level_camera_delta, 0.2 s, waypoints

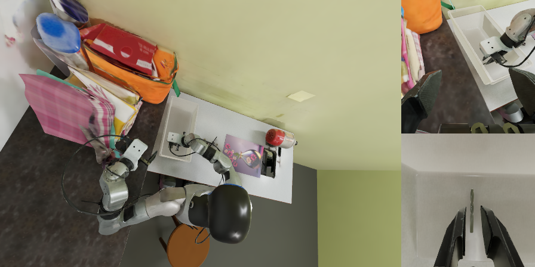R 108 829 142, -45 89 6, 14 0 99, 16. L -24 619 84, 48 60 64, 82 -4 -58, 82. Camera 864, 30 93 23, 95 -31 0

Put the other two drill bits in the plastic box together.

R535417498499500500501 L500500500
